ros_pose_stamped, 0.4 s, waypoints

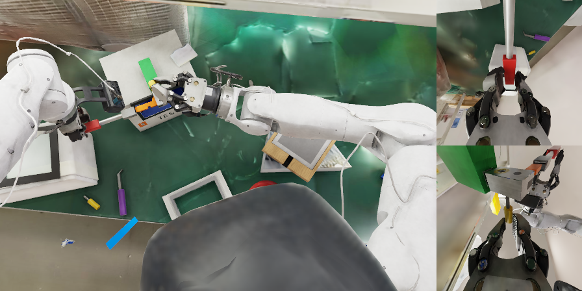R 497 27 346, 52 84 17, -85 52 2, 14. L 482 234 280, -1 12 -99, -100 -1 0, 21. Camera 179 -8 1038, 19 -7 -98, -34 -94 0
right_pose: {position: {x: 0.4966, y: 0.0266, z: 0.3456}, orientation: {x: -0.309, y: 0.566, z: 0.377, w: 0.665}}
right_gripper: {position: 0.0139}
left_pose: {position: {x: 0.4816, y: 0.2342, z: 0.2795}, orientation: {x: -0.711, y: 0.701, z: 0.043, w: 0.039}}
left_gripper: {position: 0.0209}

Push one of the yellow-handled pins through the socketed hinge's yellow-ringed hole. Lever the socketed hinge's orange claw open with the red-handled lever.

right_pose: {position: {x: 0.4967, y: 0.0266, z: 0.3458}, orientation: {x: -0.308, y: 0.566, z: 0.377, w: 0.665}}
right_gripper: {position: 0.0000}
left_pose: {position: {x: 0.4823, y: 0.2250, z: 0.2790}, orientation: {x: -0.712, y: 0.700, z: 0.043, w: 0.040}}
left_gripper: {position: 0.0000}
